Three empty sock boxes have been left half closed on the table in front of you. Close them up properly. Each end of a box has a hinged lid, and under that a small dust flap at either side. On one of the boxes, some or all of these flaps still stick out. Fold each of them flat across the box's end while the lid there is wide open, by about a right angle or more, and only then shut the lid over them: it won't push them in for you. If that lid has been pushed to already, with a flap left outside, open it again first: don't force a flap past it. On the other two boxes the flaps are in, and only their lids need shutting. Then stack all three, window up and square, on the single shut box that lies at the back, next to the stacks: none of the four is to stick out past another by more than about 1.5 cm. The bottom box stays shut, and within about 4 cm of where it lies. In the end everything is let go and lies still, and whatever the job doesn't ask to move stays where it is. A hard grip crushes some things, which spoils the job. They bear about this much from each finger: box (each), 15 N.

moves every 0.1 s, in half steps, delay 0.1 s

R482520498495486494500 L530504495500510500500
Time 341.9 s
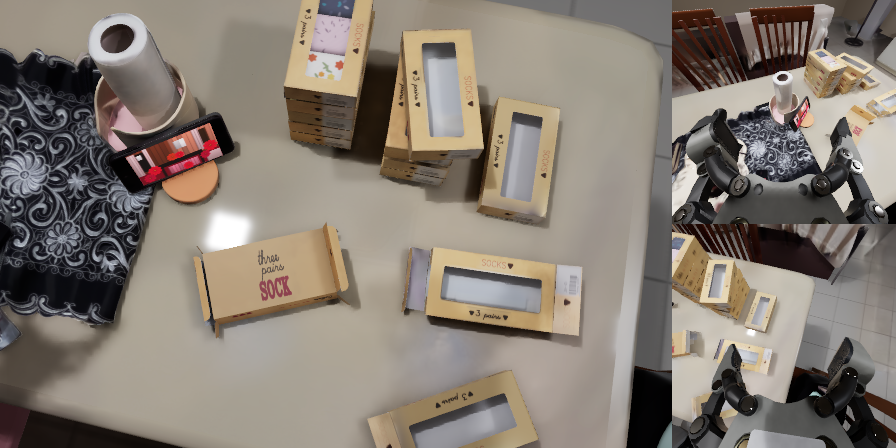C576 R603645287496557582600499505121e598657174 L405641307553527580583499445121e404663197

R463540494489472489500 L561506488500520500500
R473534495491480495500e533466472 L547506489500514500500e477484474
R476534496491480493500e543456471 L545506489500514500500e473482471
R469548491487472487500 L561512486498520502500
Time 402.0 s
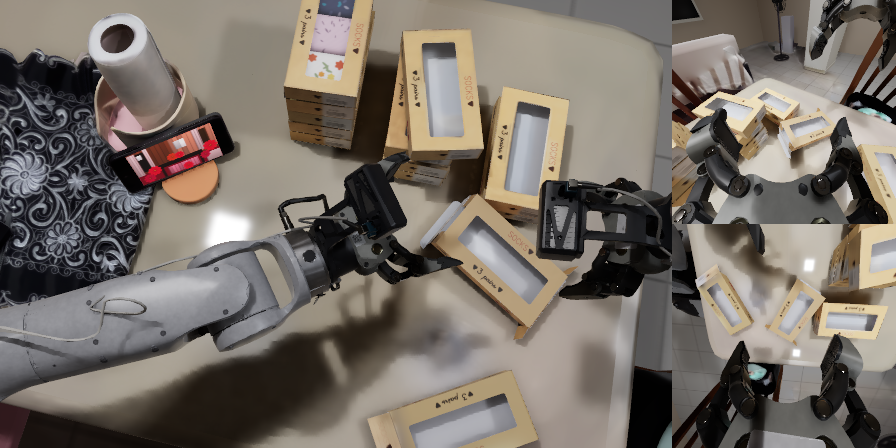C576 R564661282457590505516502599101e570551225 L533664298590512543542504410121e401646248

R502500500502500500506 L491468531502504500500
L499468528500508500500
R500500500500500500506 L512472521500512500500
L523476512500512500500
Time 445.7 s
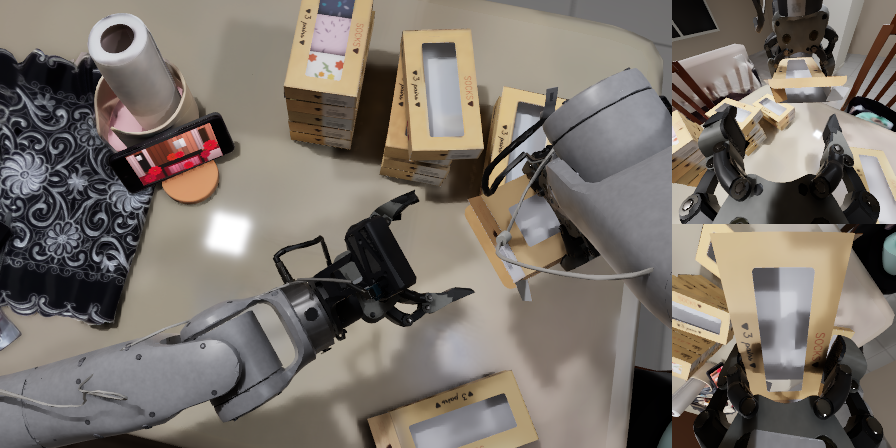C576 R567662296517598511540503409109e560550227 L536655284583506556555513417100e405658231

R546488534506526499500 L533494485510470499492
R530492523504516500500 L523498488506482499492
R522496516504510500500e485504508 L523504492502494498492
R517498512502510500500e481504506 L524506504500496500492
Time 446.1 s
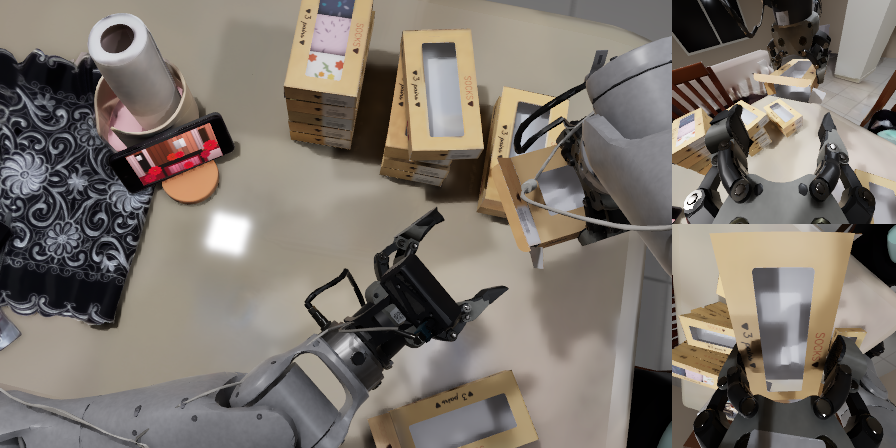C576 R573660301518598512527507404109e560552229 L542654282574503568566517427087e416664229

R517496512502508498500 L524502504500496500492
R513496511502506500500 L521498504502496500492
R513496509502506500500 L516502502502498500492
R513498507502506500500 L514502503500498500492e519506492
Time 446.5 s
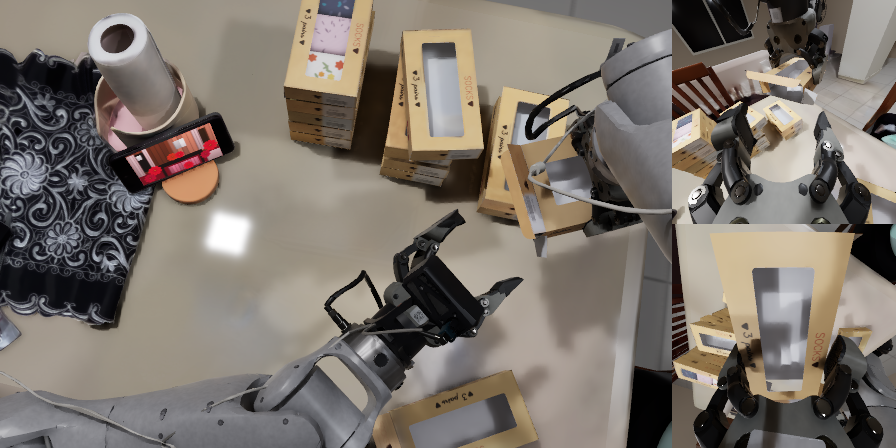C576 R575660302518598513523508403109e559552230 L545654283572502569568518428078e420665229

R511498505 L510500503500498500492e517506490
R511498505502504500500 L510502501500498500492
R511498505502506500500e490502503 L510504503500498500492
R511498505e488502505 L508504503500498500492
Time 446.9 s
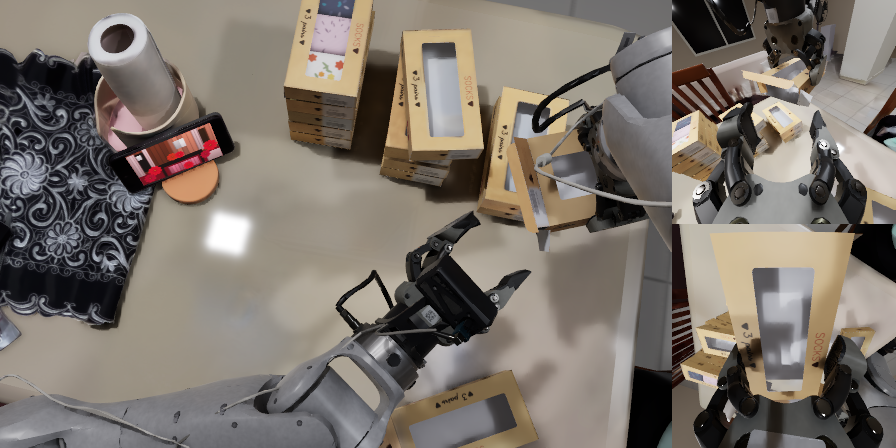C576 R577659303518598513520509402109e559553230 L548654283571502570569518430065e424666228

R507498505 L504502502500498500492
R504498504 L502500500500498500492
L500500500500500500492
L500500500500500500492
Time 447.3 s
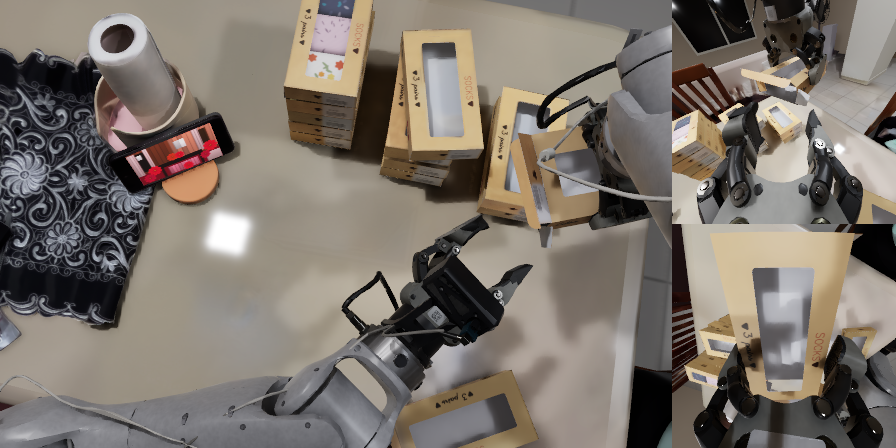C576 R577659304518597513519509402109e558553230 L548654283571502571569518430054e425666228

L498500500500500500492
L498500502500500500493
hold
hold
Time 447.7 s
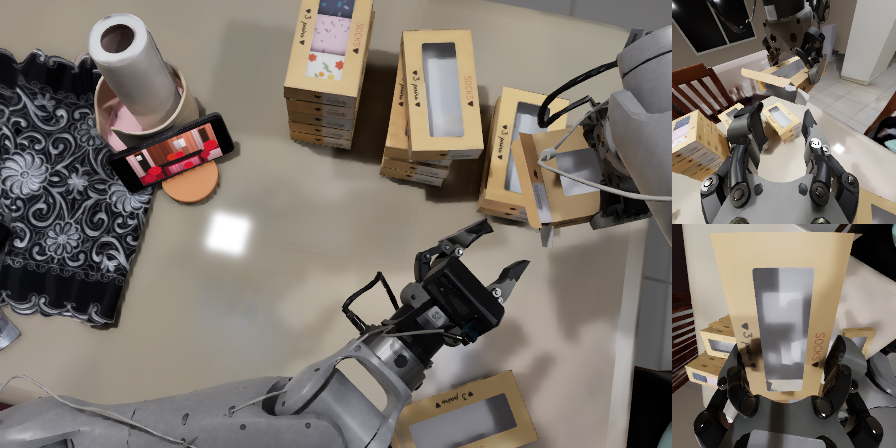C576 R577659304518597513519510402109e558553230 L548654284571502571569518430046e425666228

hold
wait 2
L526504495498500500500
L546508493496502498500
L539506492
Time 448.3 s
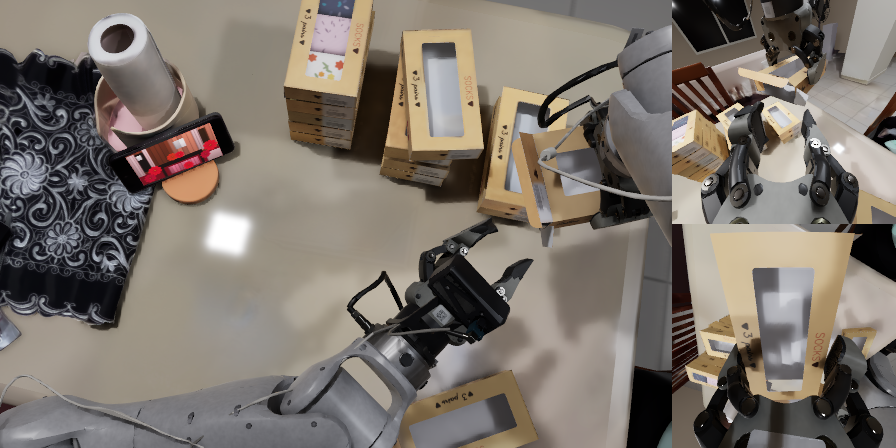C576 R577659304519597513519510402109e558553230 L552655283571502570569517430046e428666228

L526504503
L527502509
L519500506
L517500504
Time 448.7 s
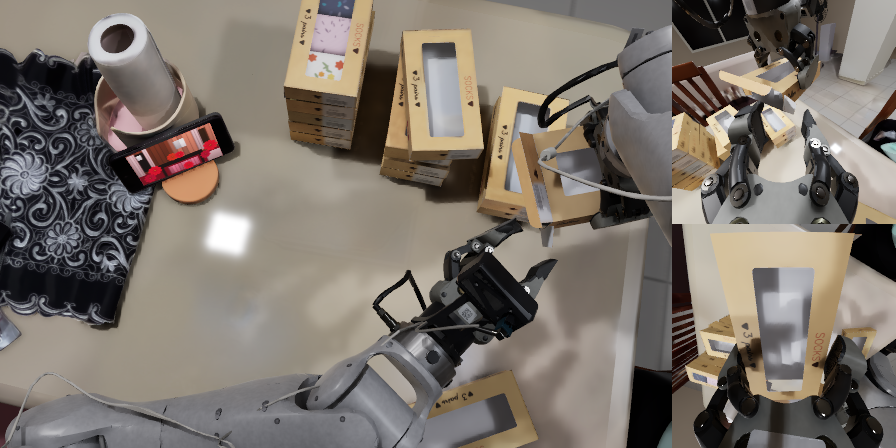C576 R577659304519597513519510402109e558553230 L557656284571503570569516429046e433666228

L521502506
L521500506
L513498505
L505498508
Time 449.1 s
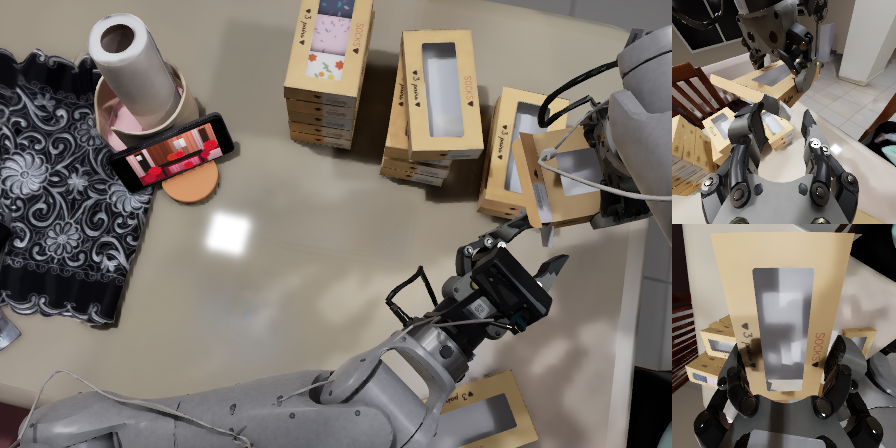C576 R577659304519597513519509402109e558553230 L560657285571503570569516429046e436666229

L503498510
L503498512
L503498512
L503496512
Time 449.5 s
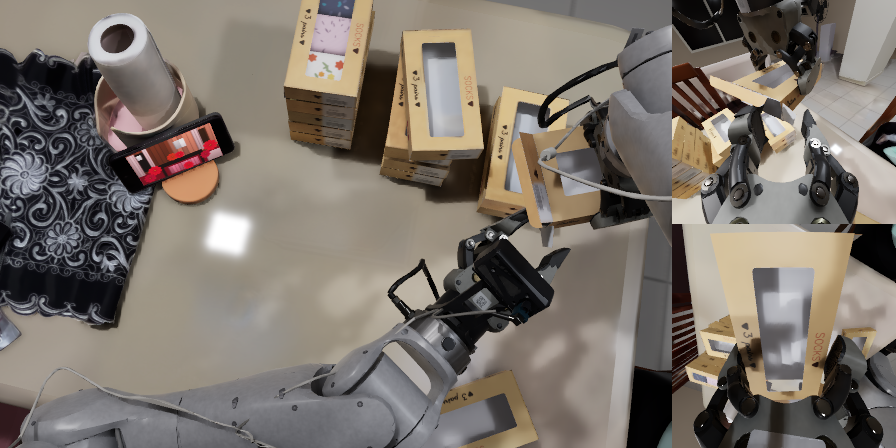C576 R577659304519597513519509402109e558553230 L560656288571503570569516429046e436666230

L503498506
hold
hold
hold
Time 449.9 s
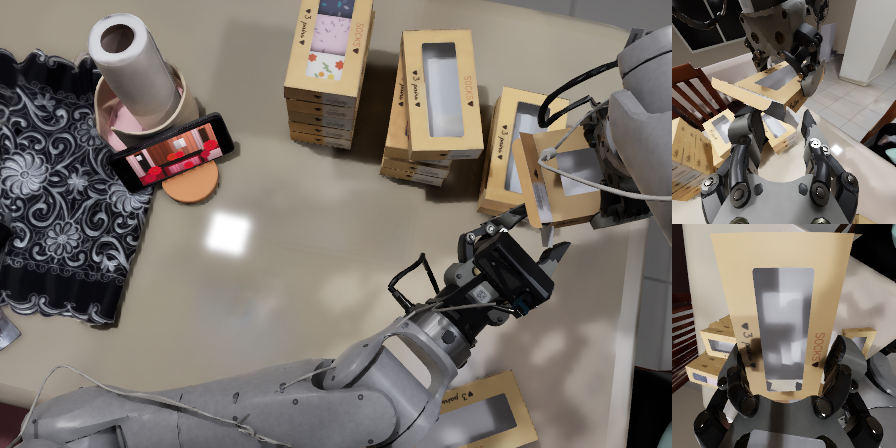C576 R577659304519597513519509402109e558553230 L561656288571502570569516429046e436666230

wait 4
L496500500
L490498499
L490498501
L488502501
L486502501
L490504501
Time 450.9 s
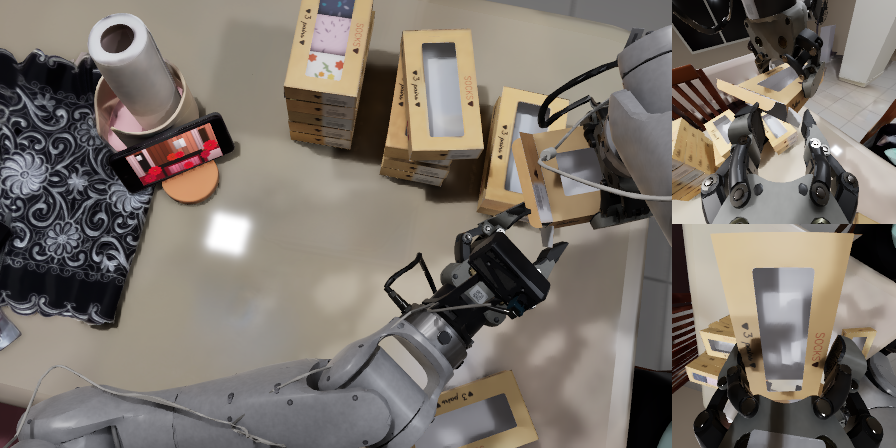C576 R577659304519597513519509402109e558553230 L559655288572502570569516429046e435666230

L488502501
L486502499
L488502501
L488504501
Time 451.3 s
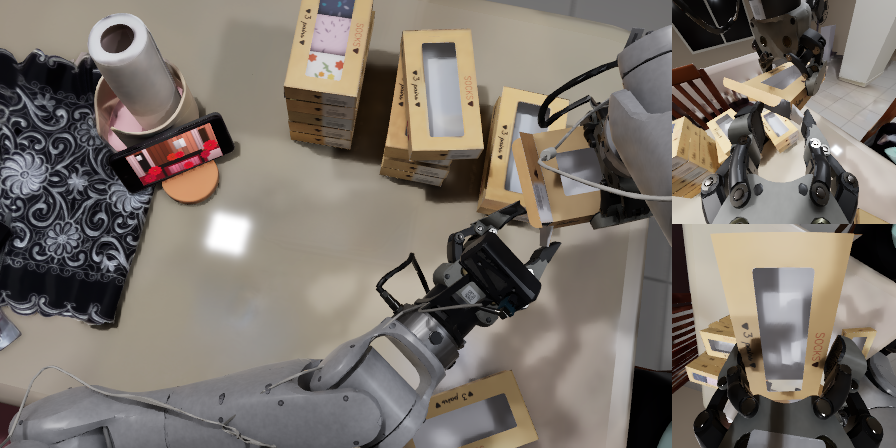C576 R577659304519597513519510402109e558553230 L557655288572502570569516429046e433666230

L486502503
L486502505
L486502505
L487502507
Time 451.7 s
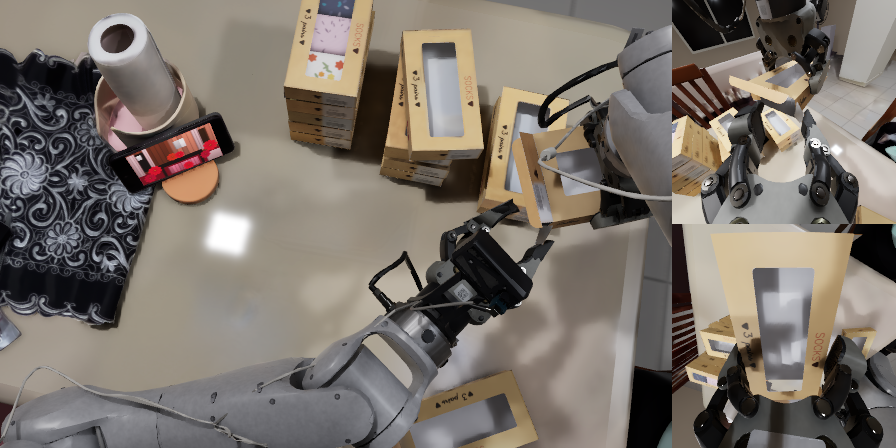C576 R577659304519597513519510402109e558553230 L555655289572502570569516429046e431666230

L489502507
L491500509
L491500509
L493500511
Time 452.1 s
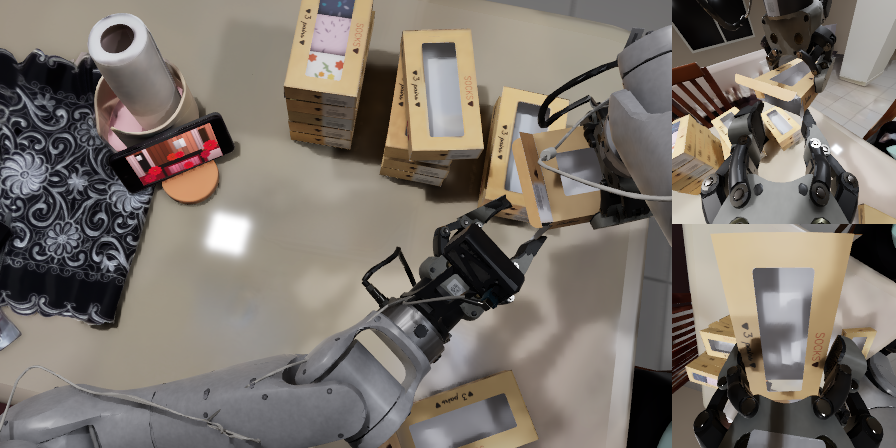C576 R577659304519597513519510402109e558553230 L553655290572503570569516429046e430665230

L493500511
L495498513
L495498515
L497498514
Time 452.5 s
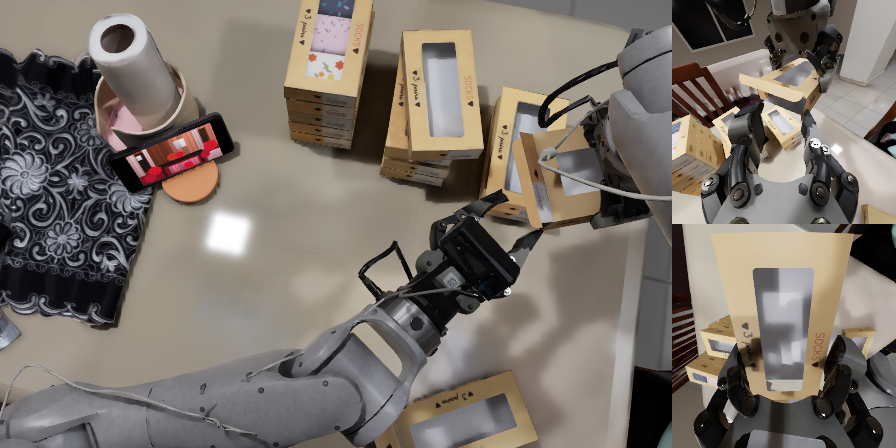C576 R577659304519597513519510402109e558553230 L553654292572503570569516429046e430665231

L499500512
L501502512
L503500512
L507498511
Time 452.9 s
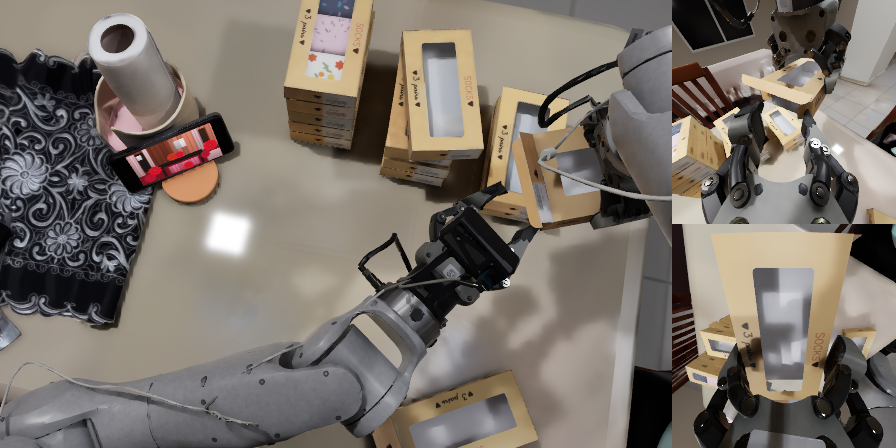C576 R577659304519597513519510402109e558553230 L553655294571503570569516429046e430665232

L509498509
L509498507
L509498507
L509498505
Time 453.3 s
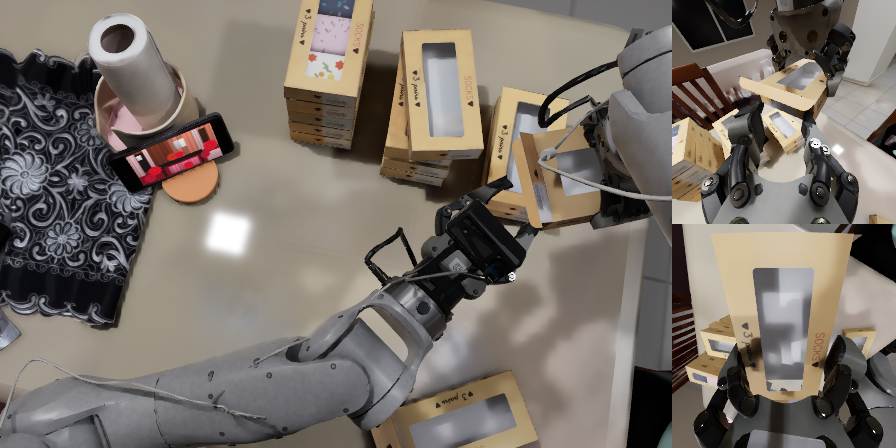C576 R577659304519597513519510402109e558553230 L555655296571503570569516429046e432665233

L508500503
L506500501
hold
hold
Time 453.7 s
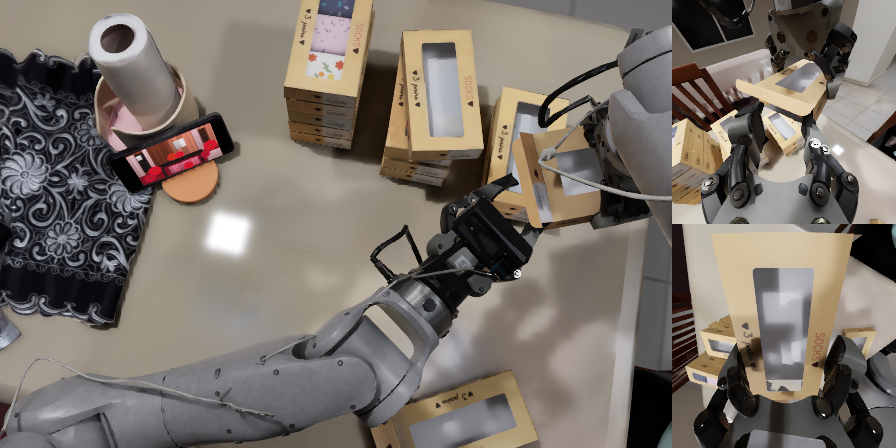C576 R577659304519597513519509402109e558553230 L556655296571503570569516429046e432665233

hold
L480496502498500500504
L460492502498502502500
L452494523498512502539
L459496536498518502537
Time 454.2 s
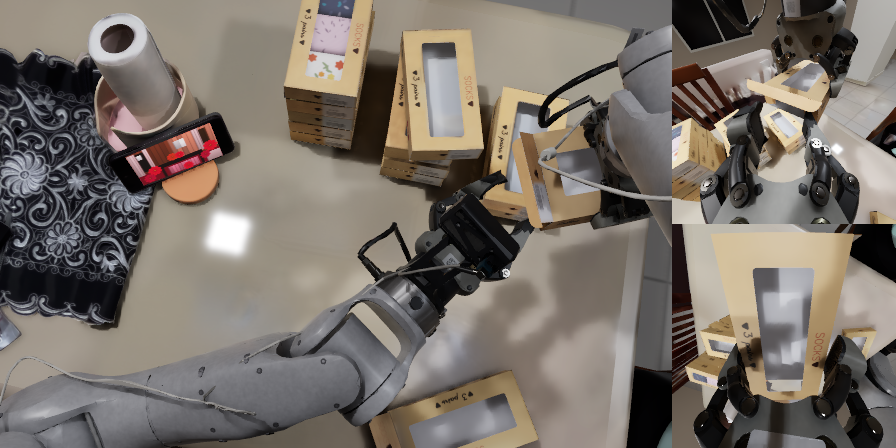C576 R577659304519597513519509402109e558553230 L551654296575504566565515425061e428664234

L462492546500514502524
L479492526500506502506
L482494522500504502536
L484496518498508500535
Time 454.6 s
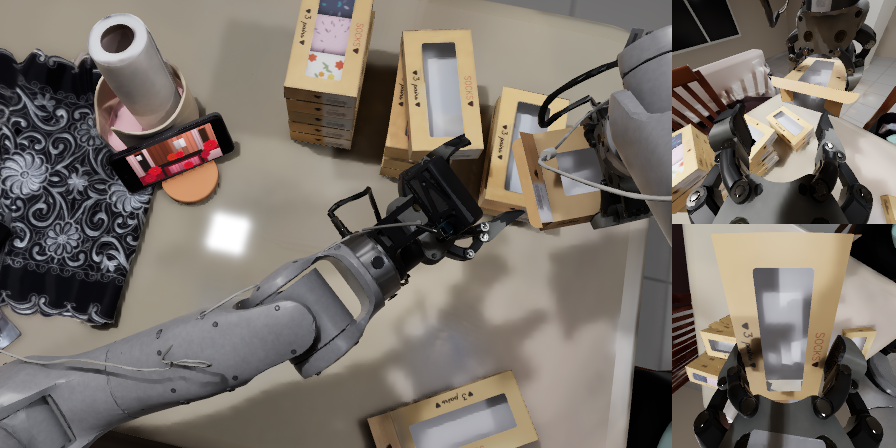C576 R577659304519597513519509402109e558553230 L546653302581506559558515420106e420661238

L481494526500508500523
L484498522500506502506
L486498518
L487498513500504500500
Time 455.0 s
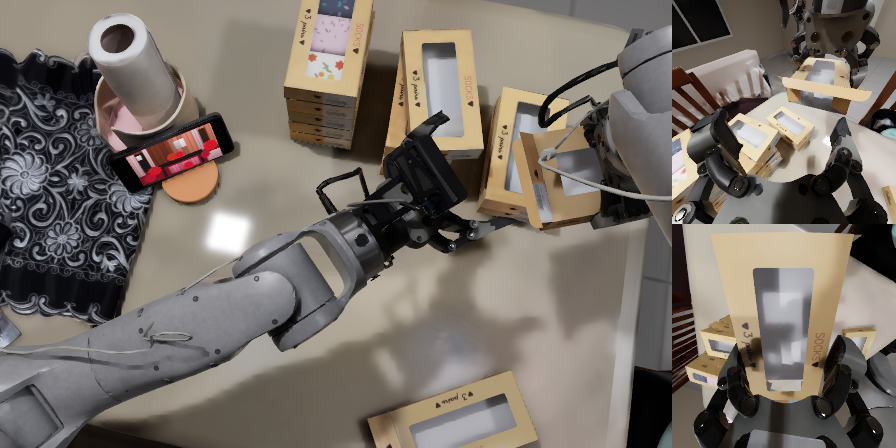C576 R577659304519597513519509402109e558553230 L544652305583506556555515418120e418659240

L489500513
L488500517500504502500
L489500511
L491498511
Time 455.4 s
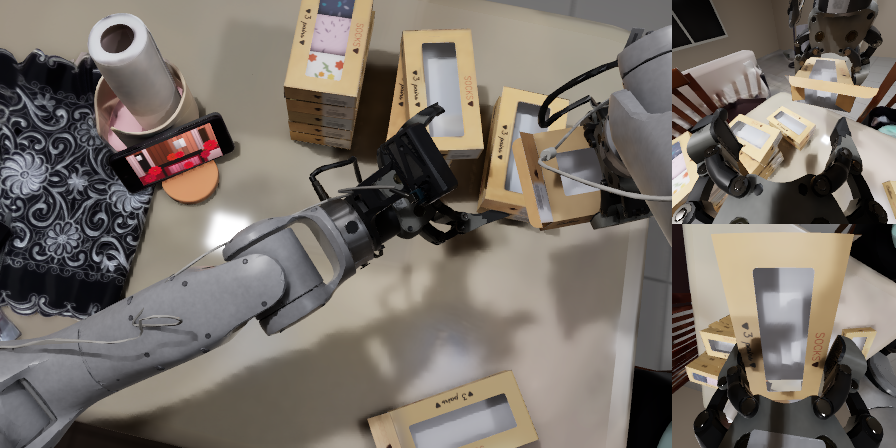C576 R577659304519597513519509402109e558553230 L542652307585506553551515415120e417658241

L496500504
hold
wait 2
L503472514498510502500
L509440525498520502500
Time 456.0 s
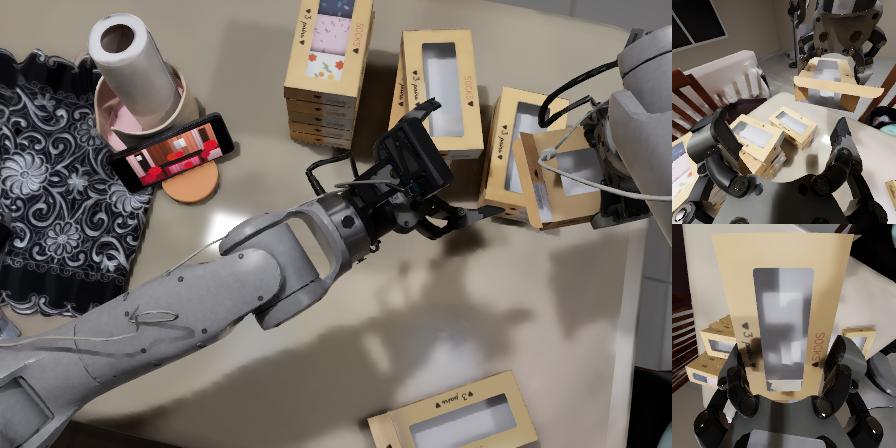C576 R577659304519597513519509402109e558553230 L543651307587508549548514413120e417657243

L508412535502512500500
L507414529
L536450516
L564484512
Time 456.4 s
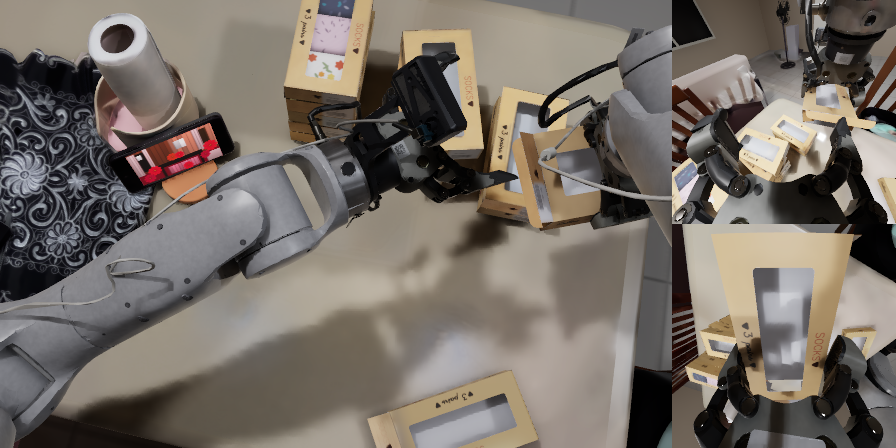C576 R577659304519597513519509402109e558553230 L546636314589507545543515411120e420653250

L555508506e555506504
L514520503e519512490
L484536502
L478546502
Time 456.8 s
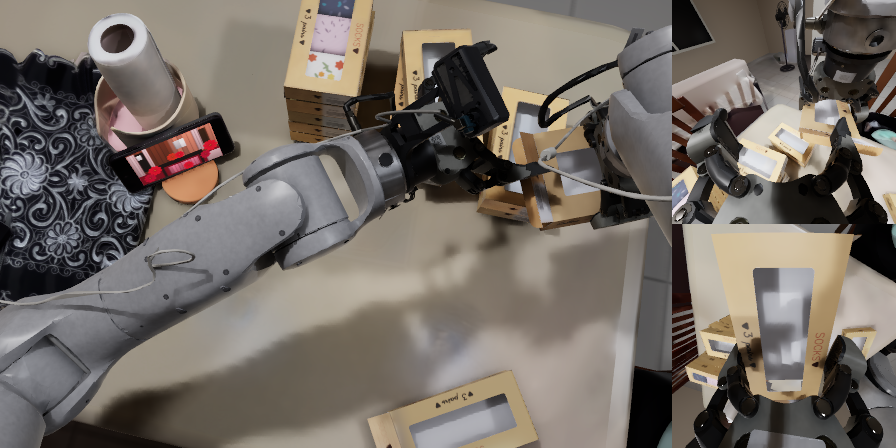C576 R577659304519597513519509402109e558553230 L551639314589507544543515411120e426654251

L482540502
L490534501
L492536501
L502534502
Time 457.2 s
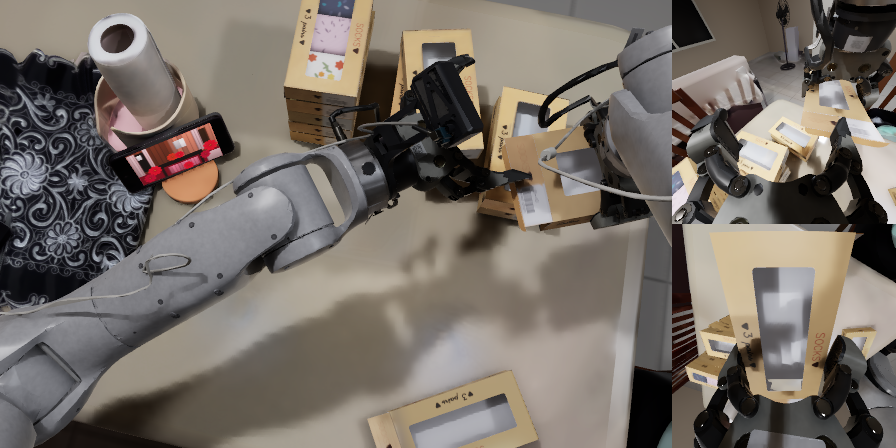C576 R577659304519597513519509402109e558553230 L549645315589507544543514411120e424655249

L508532503
L510520499
L512512499
L514508501
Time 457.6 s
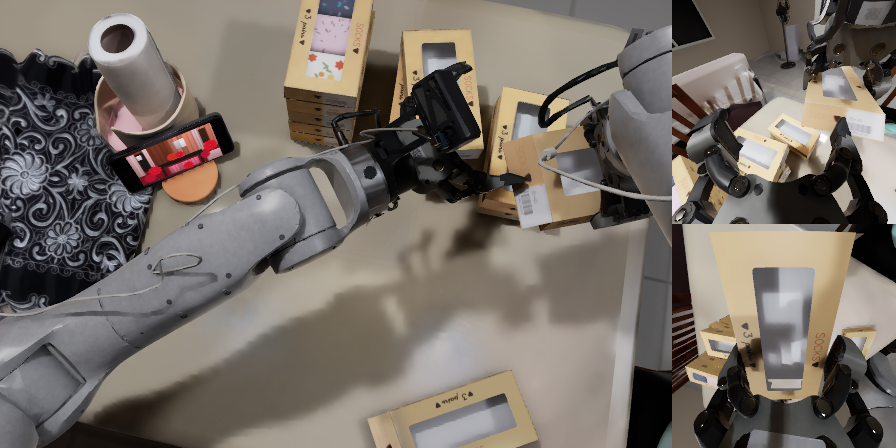C576 R577659304519597513519509402109e558553230 L550650316589508545543514411120e425655248

L516508500
L514504501
L512504501
L514502501
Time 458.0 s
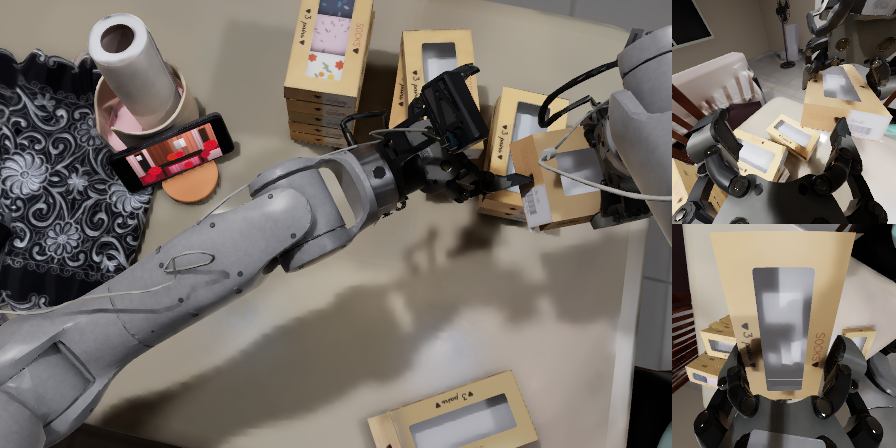C576 R577659304519597513519509402109e558553230 L552651317589508545543514411120e427655248

L516502498
L510500497
L504500498
hold
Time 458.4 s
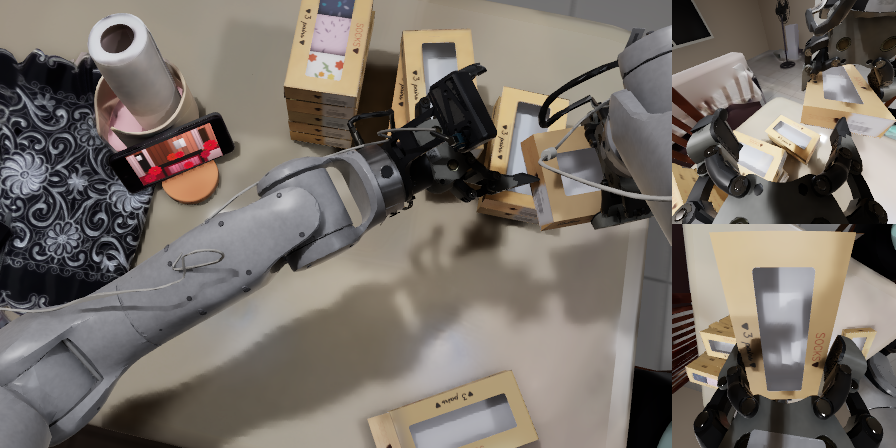C576 R577659304519597513519509402109e558553231 L554652317589508545543514411120e427655249

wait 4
R517508506500492498500 L481496494
R534514515500484498500 L459494490
R524518516500476496500 L443498494
R506518516499470494500 L441500494
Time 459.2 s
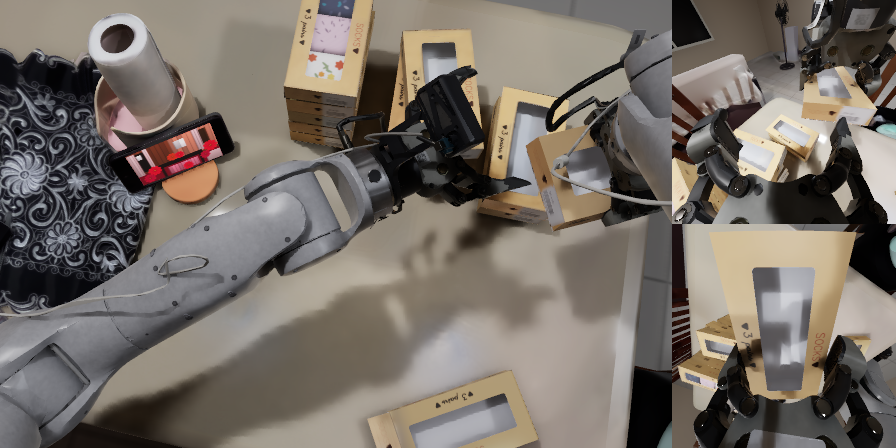C576 R581662306520597516534508406109e561555232 L547650314589507544543514411120e421655247

R491518515498464496500 L443500490498500502500
R492518517498464496500 L442502488497504506500
R496518517499466494500 L444502488497506506500
R493518515499466494500 L443498490497504506500
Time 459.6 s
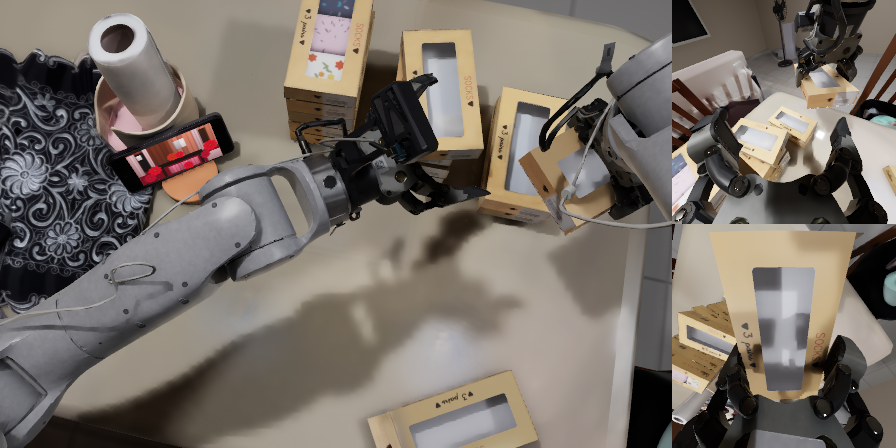C576 R579665310519596519555506417109e562557234 L537649312590510541540514409120e412654244

R493518515499466494500 L442502486497506506500
R493518515499464494500 L444502486497508508500e454488483
R493518515497464494500 L444504488495508509500e456486484
R495518515497466494500 L444500488495508509500
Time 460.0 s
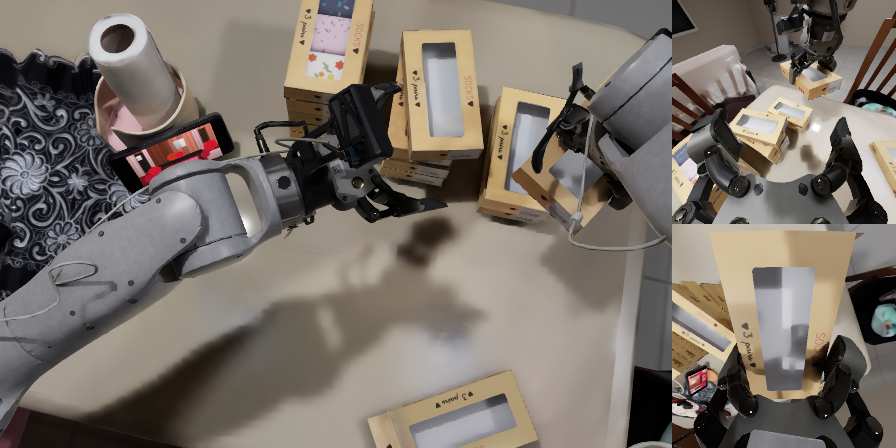C576 R577668312516596523575503434109e561559235 L527649308592515535534512407120e403651242

R496518517499466494500 L442502488497508508500
R497520514499466492500 L442500486497508508500
R497520514499466492500e511516509 L442502486495510509500
R495520515499464494500e515516509 L444502486495510511500
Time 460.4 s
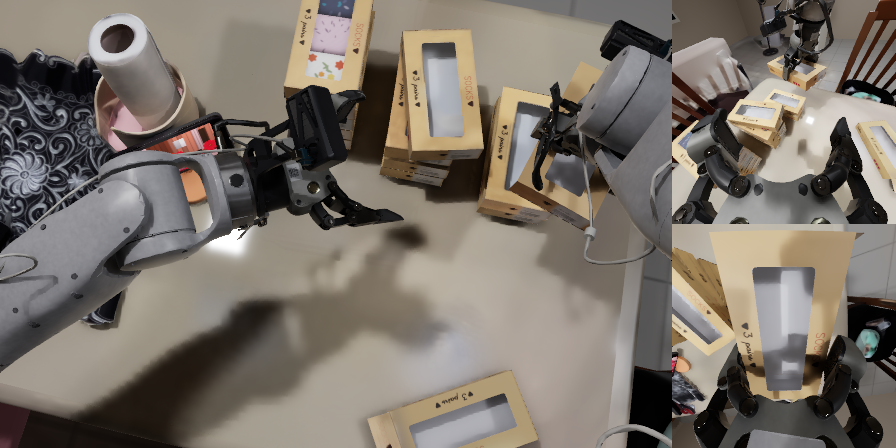C576 R576672316516595526590497456109e561563238 L517649304594521527526511404120e394646240

R490528519500466498500 L444502488497508510500
R492538523498468496500 L444500486497508508500e462474482
R495554527498482496500 L446502487497508508500e466478483
R493566529500494498500 L451502489497506508500
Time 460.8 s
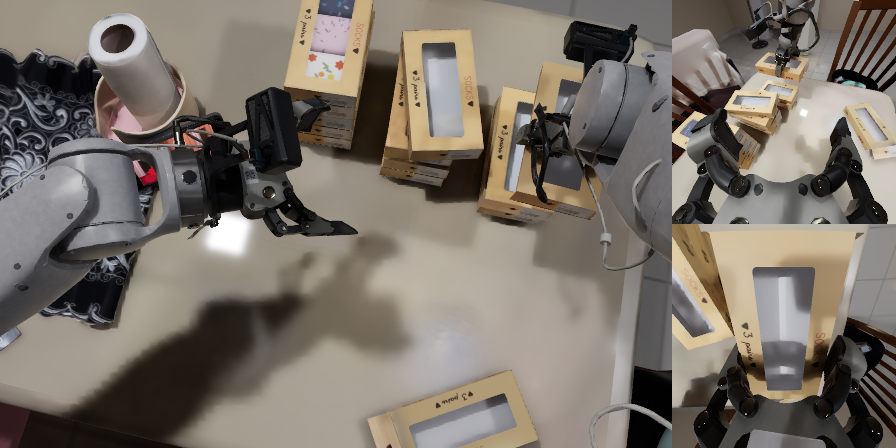C576 R573679320511595528597496475109e562569241 L506649301594527520518509402120e386641238

R494556523 L463502492497504506500
R496550521500498498500e512550519 L482502498
R498546522e512550517 L494502501
R494546517500498502500 L496502500
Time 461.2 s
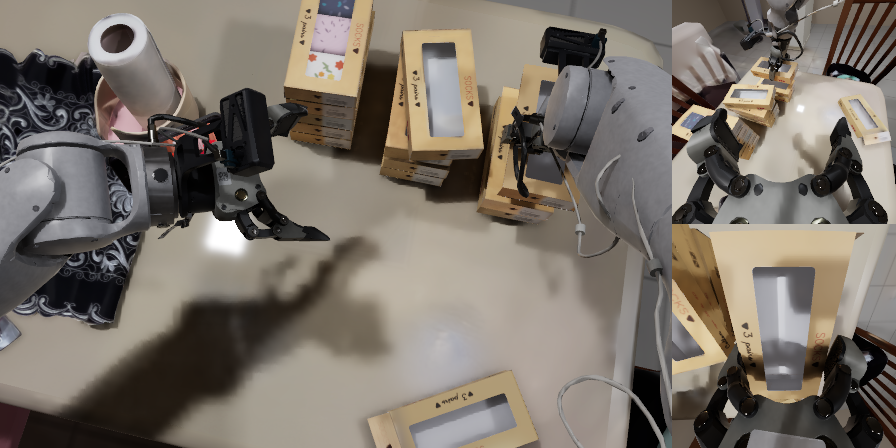C576 R572690325512595529597495477109e562579246 L502649300594530518516508402120e383638237

R497538514 L496502500
R499530512
R501520510
R502518504
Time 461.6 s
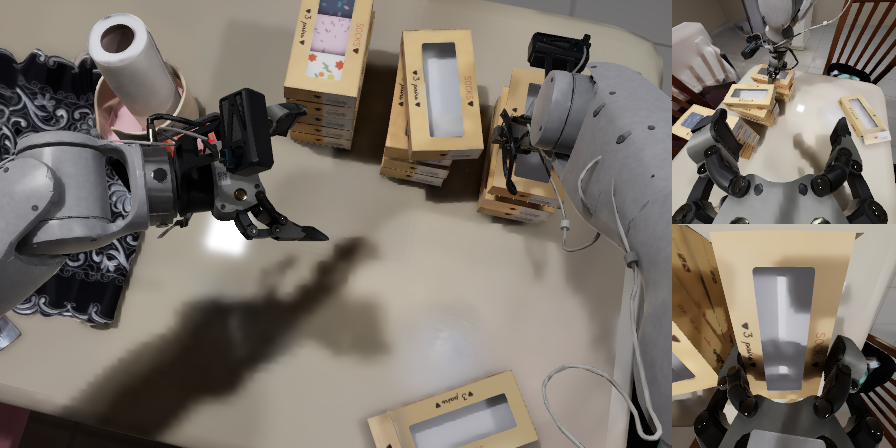C576 R571696327511595529597496477109e563586248 L502649300594530518516508402120e383638237

R502516502
R502514500
R504512502
R504512502
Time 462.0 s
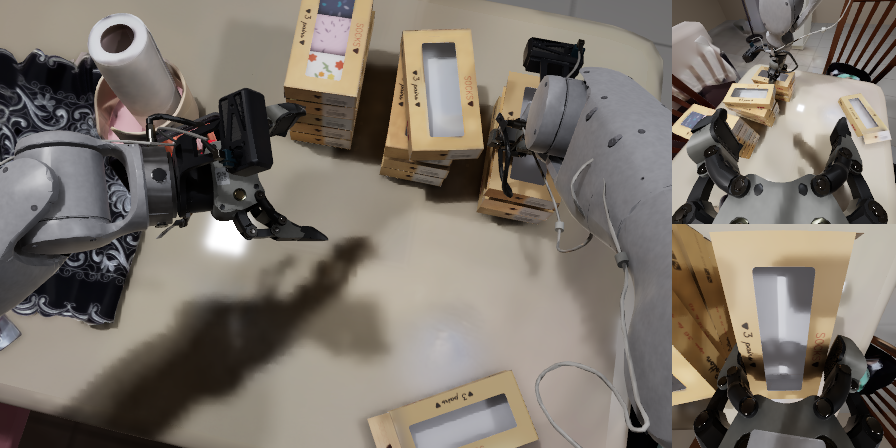C576 R571698327511595528597496477109e562588248 L502649300594530518516508402120e383638237

R504512502
R504510502
R504506502
R504502502
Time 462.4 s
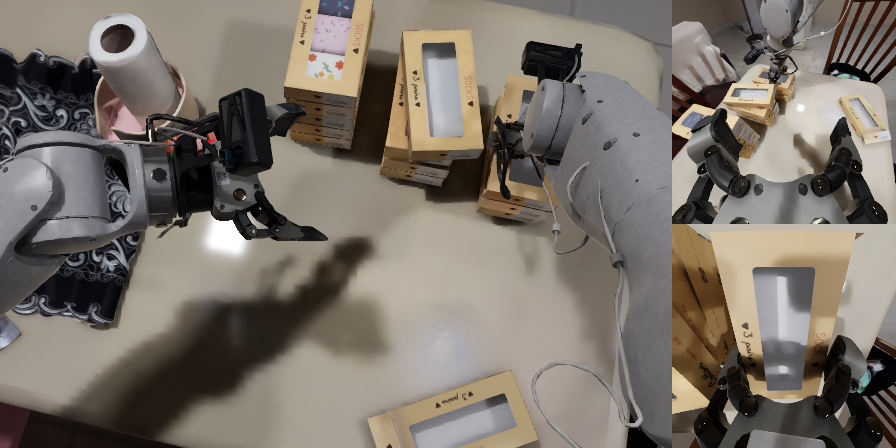C576 R571701327511595528597496477109e562590249 L502649300594530518516508402120e383638236

R504500502
R504500502
hold
hold
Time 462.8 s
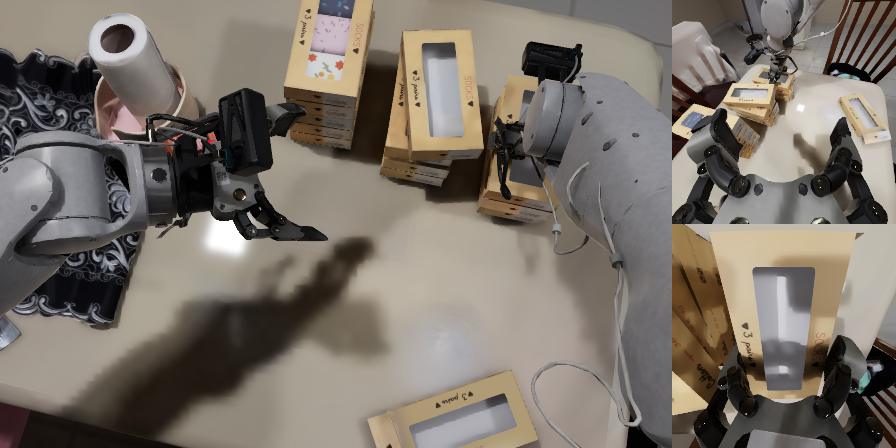C576 R571701328511595529597495478109e562590249 L502649300594530518516508402120e383638236

hold
R500500500500498500514
R500500500500498500512
R500500500500500500509
hold
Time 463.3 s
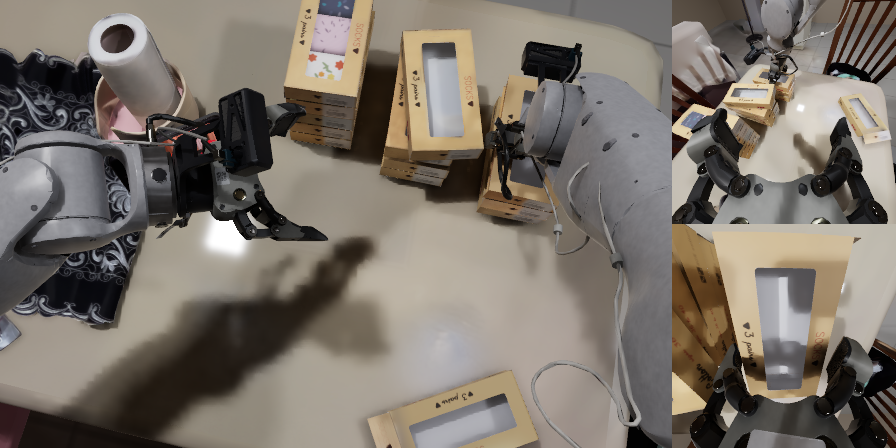C576 R571701328511595529598495478119e562589249 L502649300594530518516508402120e383638236

hold
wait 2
R504460496
R505420493
R522398478
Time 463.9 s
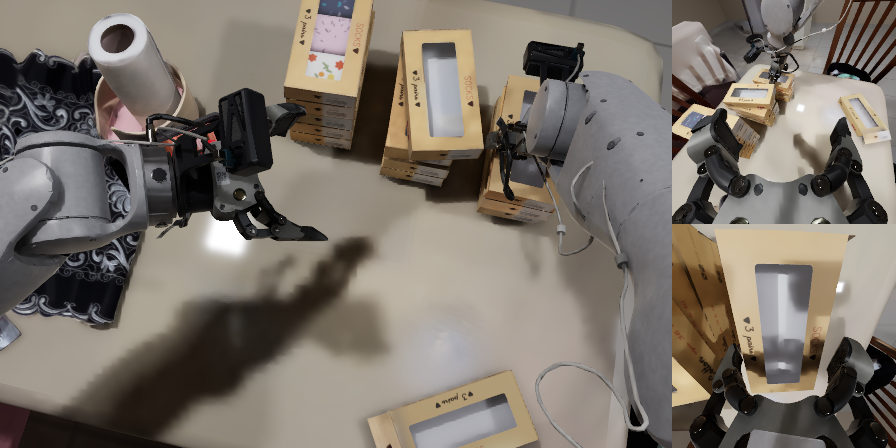C576 R572694327511595528598495478120e563584247 L502649300594530518516508402120e383638236

R534400458
R527440469e533440468
R511476491e523482488
R496500496
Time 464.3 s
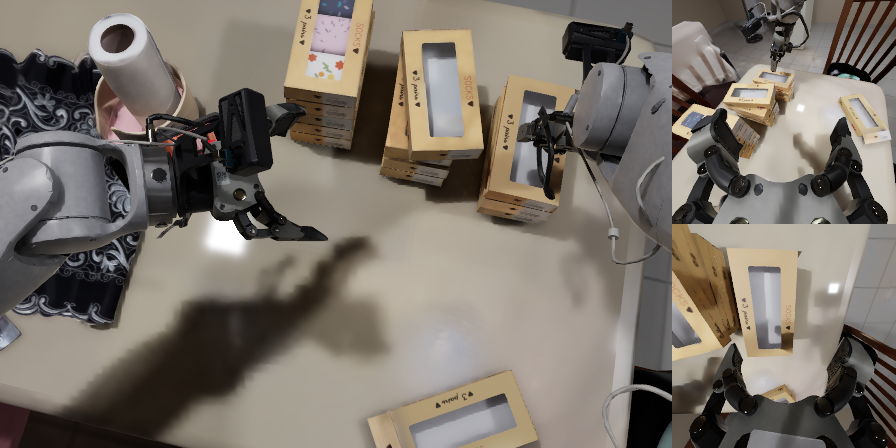C576 R577681322511595529597495478120e566571242 L502649300594530518516508402120e383638236

R498502496
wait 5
R491498475500484500500
R483496449500468500500
R485496433498464498500
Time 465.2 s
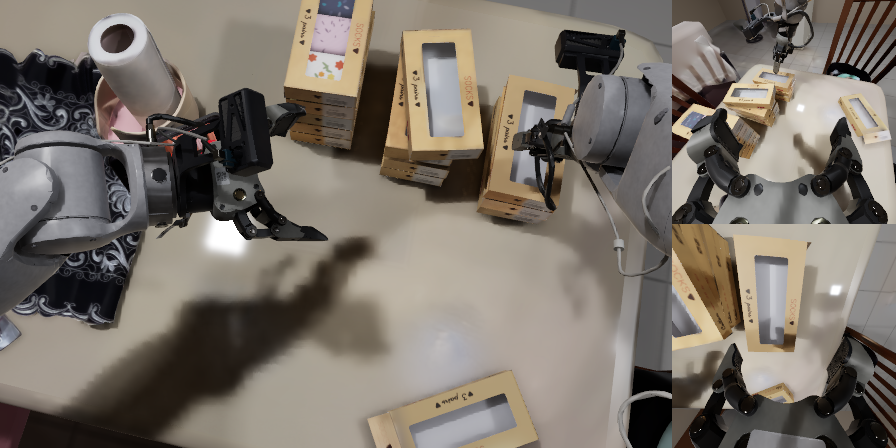C576 R573681315506595530600495494120e568567239 L502649300594530518516508402120e383638236

R487494433500464498500
R485494433500464500500e523462466
R485494433498464500500e527466467
R479494436500464502500
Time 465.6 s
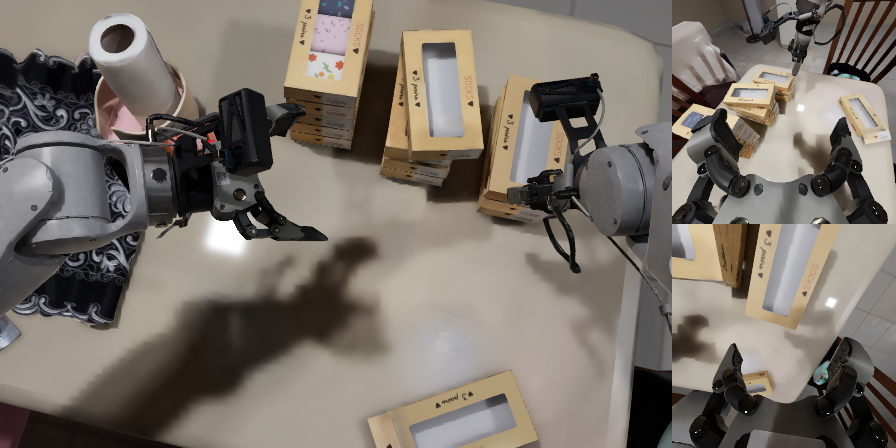C576 R570680303499595530598495518120e570560233 L502649300594530518516508402120e383638236

R482494438500464500500
R485496435500464500500
R486496437500464500500
R483500435498464500500e519482474
